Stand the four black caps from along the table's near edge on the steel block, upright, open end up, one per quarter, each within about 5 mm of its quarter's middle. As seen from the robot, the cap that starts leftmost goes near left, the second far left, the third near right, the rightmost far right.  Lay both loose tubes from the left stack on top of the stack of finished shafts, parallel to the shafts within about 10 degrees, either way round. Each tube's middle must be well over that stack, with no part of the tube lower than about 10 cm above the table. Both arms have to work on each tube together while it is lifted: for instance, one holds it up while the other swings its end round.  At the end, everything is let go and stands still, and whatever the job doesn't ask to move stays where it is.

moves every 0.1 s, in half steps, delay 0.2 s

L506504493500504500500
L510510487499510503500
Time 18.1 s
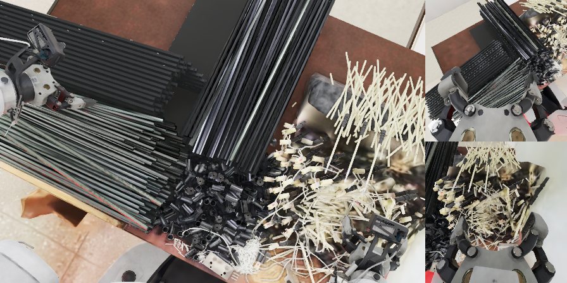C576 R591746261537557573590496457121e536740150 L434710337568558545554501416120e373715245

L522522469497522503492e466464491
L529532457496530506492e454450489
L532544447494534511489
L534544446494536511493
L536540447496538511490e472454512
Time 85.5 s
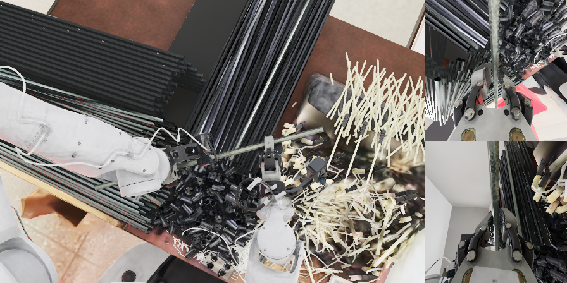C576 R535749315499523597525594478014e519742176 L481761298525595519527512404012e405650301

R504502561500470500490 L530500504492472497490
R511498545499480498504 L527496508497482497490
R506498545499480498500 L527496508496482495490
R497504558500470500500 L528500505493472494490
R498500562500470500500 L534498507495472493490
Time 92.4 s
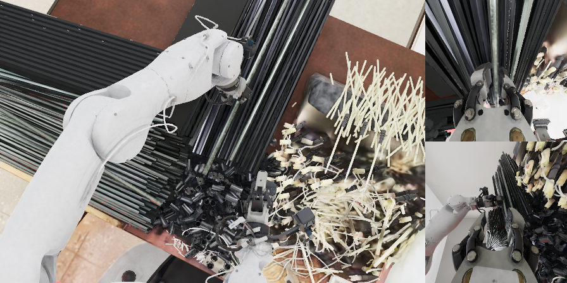C576 R530746290520522595521594474044e502738152 L518774345527596496588474460017e456673298

L494504501
L494504501
L494504501
L493494499
L492482497
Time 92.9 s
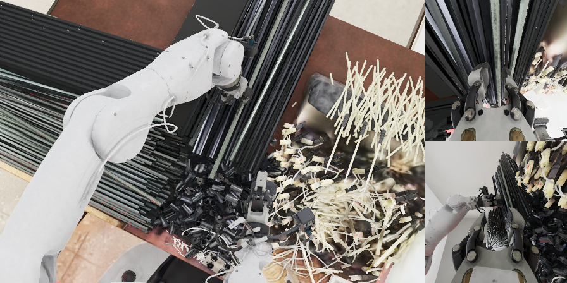C576 R530746290520522595521594474044e502738152 L519774345527596496587473459024e455672298

L487454490
L487430484501502502500
L470440470503514503500
L457464455505524502500
L453482451503522503500
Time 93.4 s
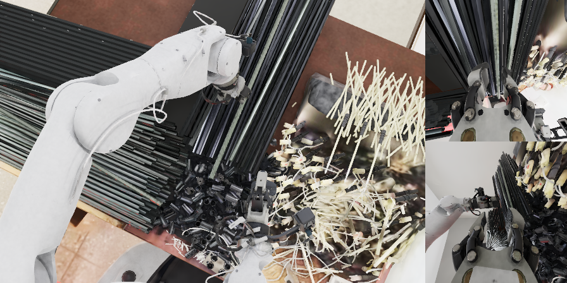C576 R530746290520522595521594474044e502738152 L516765342526596496587475457025e451662300

L455488450503522503500
L451492447503526503500
L453496451503524503500
L454494452505524502500
L449494448505526502500
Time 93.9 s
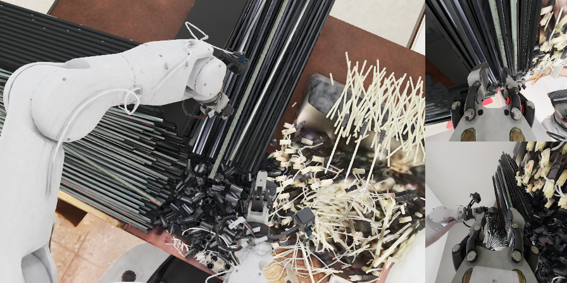C576 R530746290520522595521594474044e502738152 L505762331522597495576479439025e442647300

L452496449503524501500
L453496451503524501500
L450494450504526500500
L453494451504524500500
L449496452504524500500
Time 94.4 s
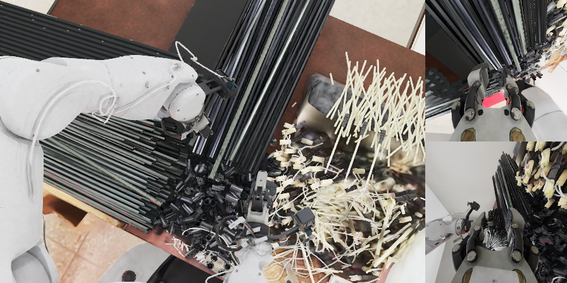C576 R530746290520522595521594474044e502738152 L493761319520598495561484422025e435639299

L444498455504526500500
L448498459503522501500
L444500465504524500500
L436502468504526500500
L440504471503522501500
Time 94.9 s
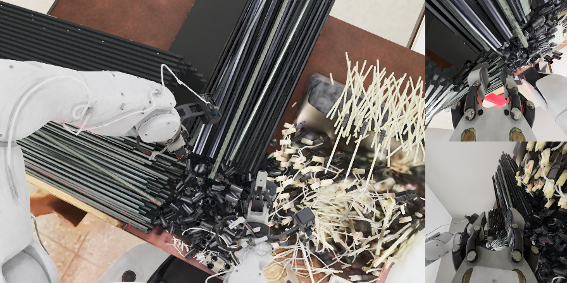C576 R530746290520522595521594474044e502738152 L480761309518598496542489410025e428632297

L440504482502522499500e457494497
L434506489504524498500e450496495
L431508491502522499500
L433510496502520499500
L431512506502520499500
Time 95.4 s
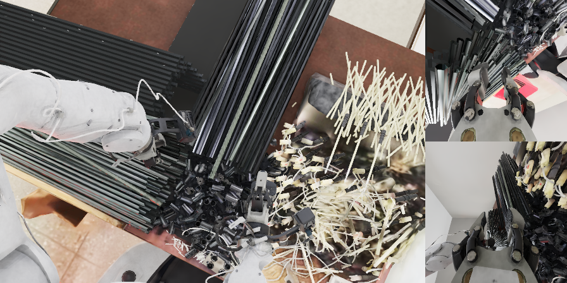C576 R530746290520522595521594474044e502738152 L464763305517599496520493402025e419629295

L428514509500520500500
L452508505500512500500
L453508512502512499500e463506496
L444510515502518499500e457508497
L429514517502518499500
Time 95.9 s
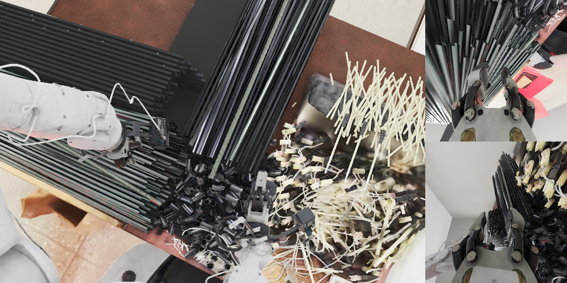C576 R530746290520522595521594474044e502738152 L449766306516599494503494400025e413629294

L455508513502510499500
L455508511502510499505
L444510515502518499505
L427514518502520499500
L454508513502512499500e470510496
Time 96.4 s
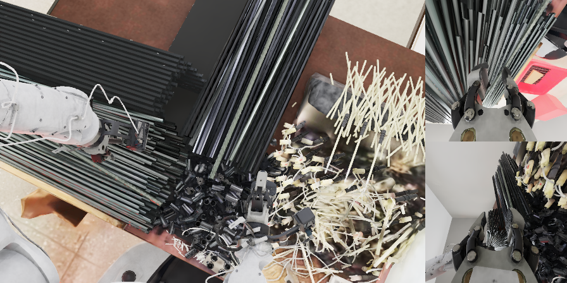C576 R530746290520522595521594474044e502738152 L435768309515599494487496401027e406631293

L453510512502510499500e467512494
L445512515501516497500
L429514517502518499500
L453508512502512499500
L452512510500512500500
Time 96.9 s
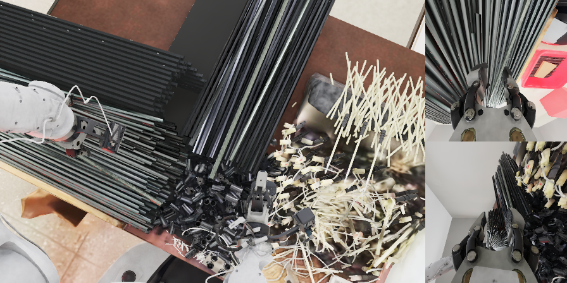C576 R530746290520522595521594474044e502738152 L420771313515599493471498404029e399634292

L444516515502516499500
L426520516502518499500e469524498
L454514509502510499500e475518498
L458520509500506500500
L455528513500510500500
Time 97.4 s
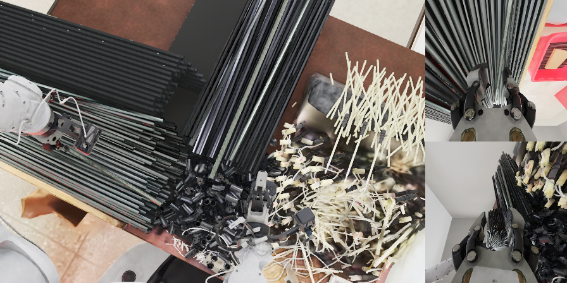C576 R530746290520522595521594474044e502738152 L406774317514599492458499409029e395637292

L447532514500508500500
L466522508
L476520506502502499500
L480522504501504497500
L480522504
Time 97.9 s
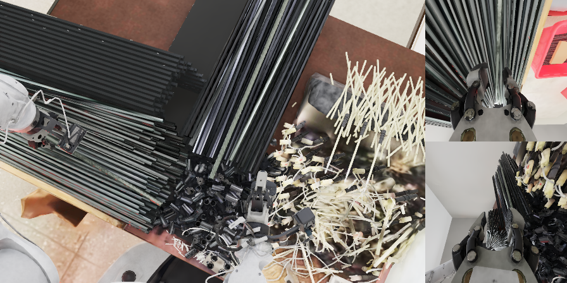C576 R530746290520522595521594474044e502738152 L396780319513599492452499412029e392644293

L483518505
L488514503500502500500
L490510502
L496506500
L496506500
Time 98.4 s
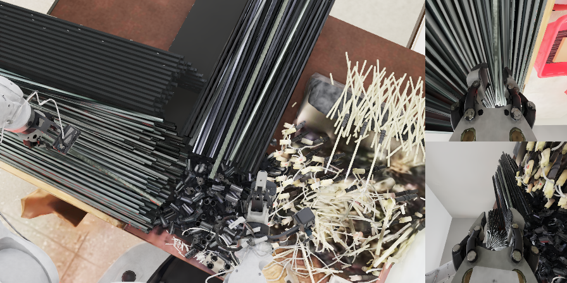C576 R530746290520522595521594474044e502738152 L392784321513599492450499413029e390648294

L496508500
L494508502
L494508502
L496508500
L499504498
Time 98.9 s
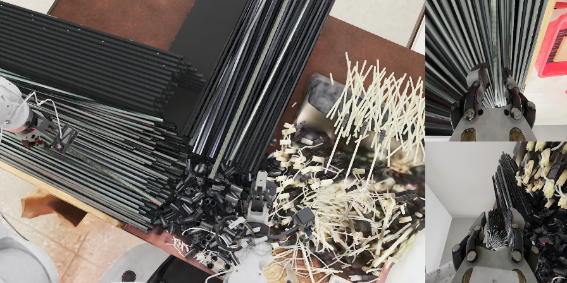C576 R530746290520522595521594474044e502738152 L390785321513599492450499413029e389650294

hold
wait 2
L502504499
L503510501
L502512499
L500508500
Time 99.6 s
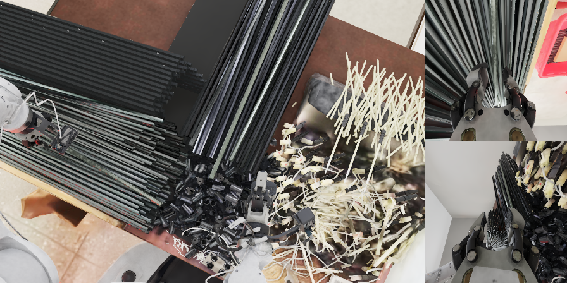C576 R530746290520522595521594474044e502738152 L390787321514599492450500413029e389651294

L500508500
L500510500
L499510498
L497508499
L498508501
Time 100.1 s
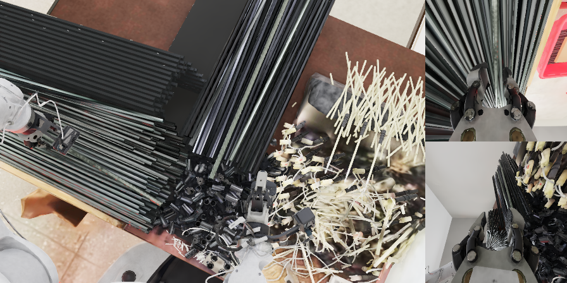C576 R530746290520522595521594474044e502738152 L390789321514599492450500413029e389653295

L500510500
L500510500
L500508500
L498506501
L497506499
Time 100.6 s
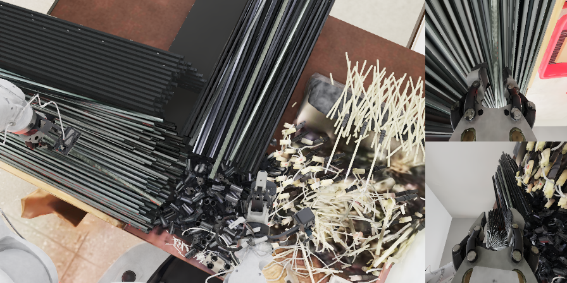C576 R530746290520522595521594474044e502738152 L390791321514599491450500413029e389655295

L499506498
L500506500
L500506500
L498506501
L497506499
